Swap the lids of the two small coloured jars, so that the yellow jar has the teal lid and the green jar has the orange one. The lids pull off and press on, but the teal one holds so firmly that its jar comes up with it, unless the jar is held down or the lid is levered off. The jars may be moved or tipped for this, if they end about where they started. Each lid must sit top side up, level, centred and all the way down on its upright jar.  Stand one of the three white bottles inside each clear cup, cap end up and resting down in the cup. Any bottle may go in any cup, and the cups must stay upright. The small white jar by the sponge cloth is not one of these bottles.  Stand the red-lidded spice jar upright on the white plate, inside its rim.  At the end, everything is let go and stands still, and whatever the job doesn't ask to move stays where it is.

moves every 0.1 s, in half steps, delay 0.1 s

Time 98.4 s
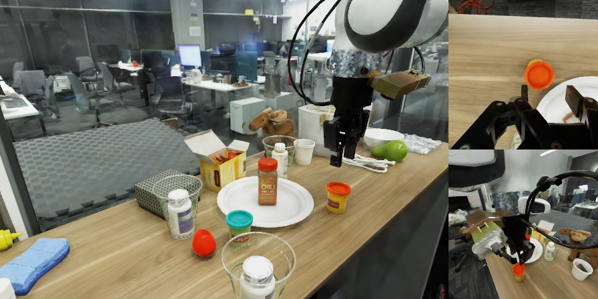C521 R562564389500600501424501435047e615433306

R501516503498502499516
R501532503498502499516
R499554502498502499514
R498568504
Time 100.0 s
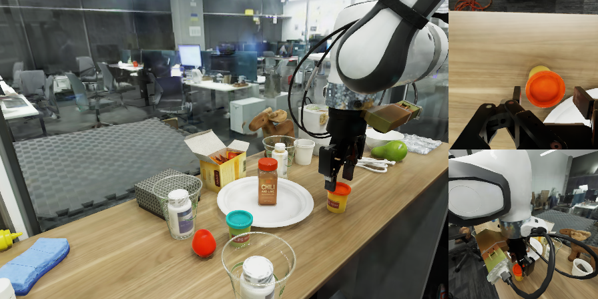C521 R562579390501600500423500436064e609437314

R500516500
R500514500
R500514500
R500512500
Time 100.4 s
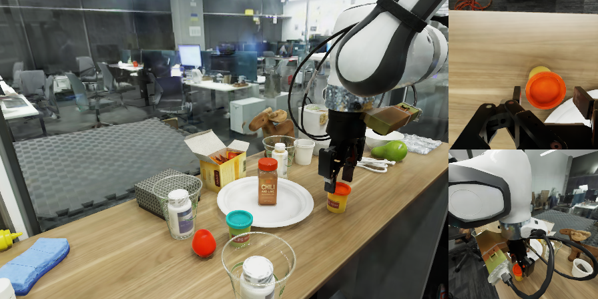C521 R561579390500600500423500436064e608437314

R501510498
R501504498
hold
hold
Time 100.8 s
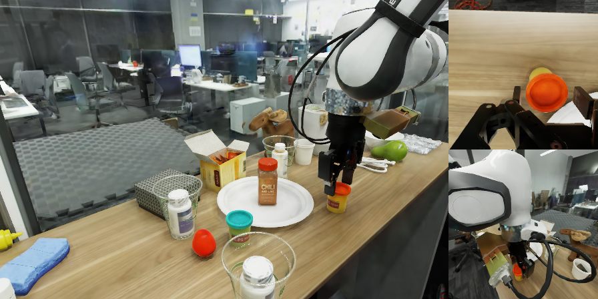C521 R562581390501600500423500436064e607438315

hold
R500500500500500500460
R500498500500500500460
R500500500500500500460
R500500500500500500460
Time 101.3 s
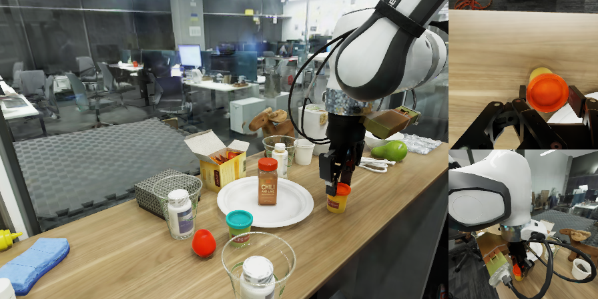C521 R562581390501600500423500436051e607438315

R500500500500500500460
R500500500500500500460
R500500500500500500460
hold
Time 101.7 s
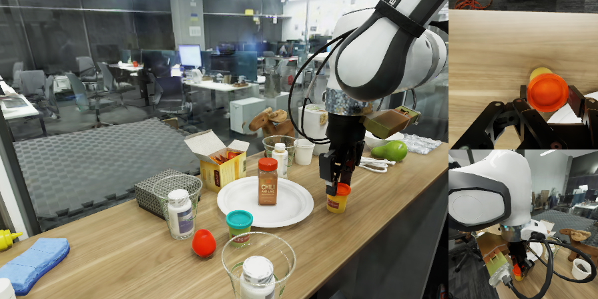C521 R561581390501600500423500436050e608438315

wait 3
R500492500
R500486500
R500472500
R500458500
R493450483501498498490
R487450464
R477460435497496496490
R469472410497496496490
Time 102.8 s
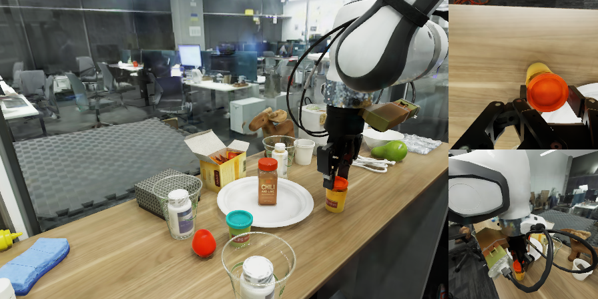C521 R559577389499600501424500435050e609437312

R474480413
R476490410498498495490
R477496412
R481498426
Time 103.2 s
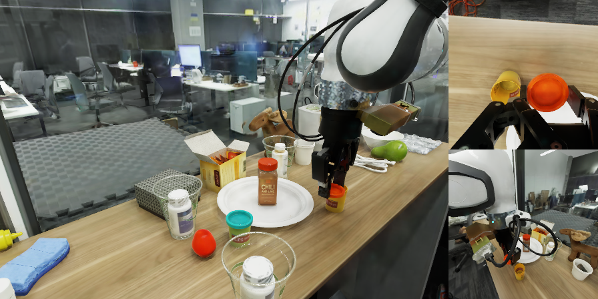C521 R553576378499600500426499433050e609435308

R486520439502500496490
R491538455
R496548467
R498540481
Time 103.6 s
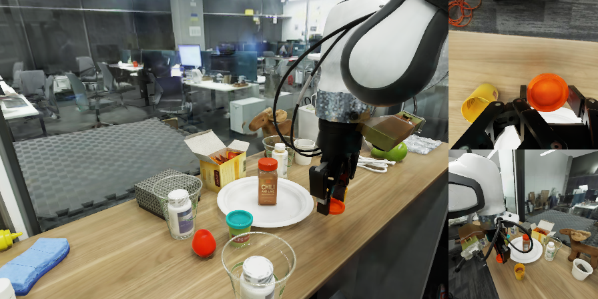C521 R550579368499600499427499432050e608434306

R497540492
R498536499
R497536501
R497534501
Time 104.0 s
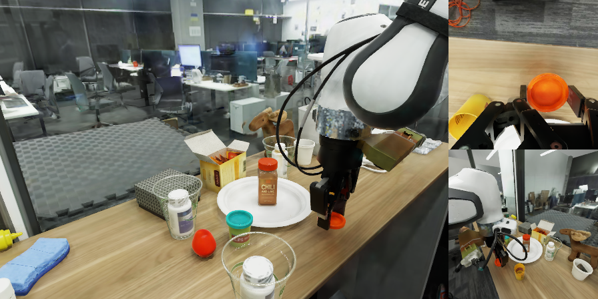C521 R550585367499600499427499432050e606436309

R497530501
R497524501
R496522503
R495520502
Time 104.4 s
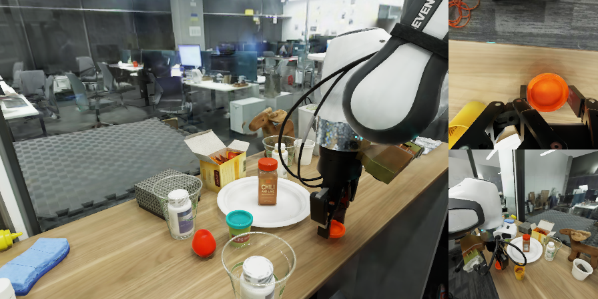C521 R550589366500600499427499432050e603438311

R495520502
R495514502
R494508504
R494504504
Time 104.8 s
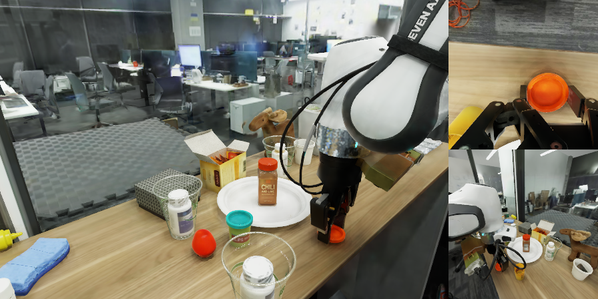C521 R550592366500600499427499432050e602439312

R494500504
R494500504
R494500504
R494500504
R494500504
R494500504
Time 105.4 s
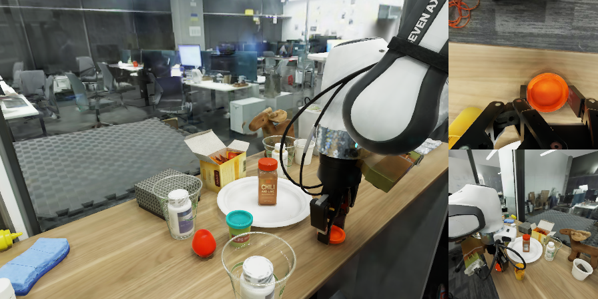C521 R550592366500600500426500432050e601439313

R494500504
R496502503
hold
hold
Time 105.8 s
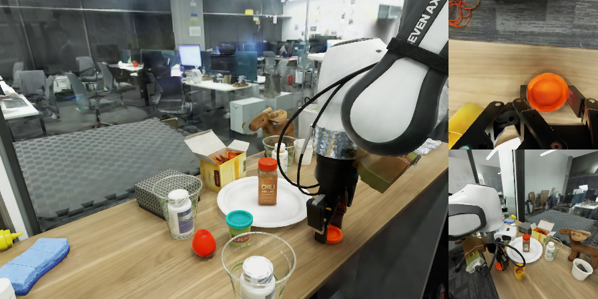C521 R549592367500600500426500433050e601439313

R504500500
R504500500
R504500500
R504500500
R504498500
R504498500
R504498500
R504498500
R504498500
R504498500
R504498500
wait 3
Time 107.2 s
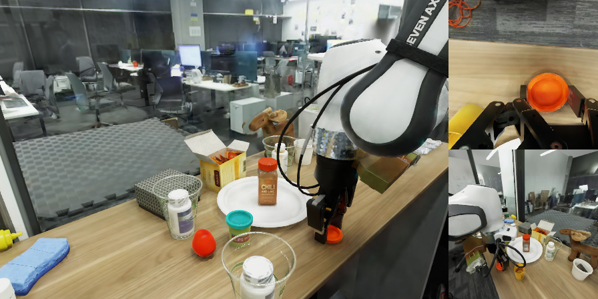C521 R549592367500600500426501433050e601439313

hold
hold
R501498498500498500519
R501498498500498500519
R503498499500498500519
